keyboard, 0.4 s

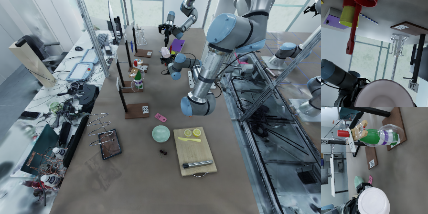R 63 695 1253, -18 49 -85, 11 87 48, 81. L 68 739 1146, -24 2 97, -96 18 -24, 76. Camera 996, 2 80 59, 100 -2 0

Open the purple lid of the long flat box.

R> d89 f75 w35 i12 e12 l16 x1 L> x40
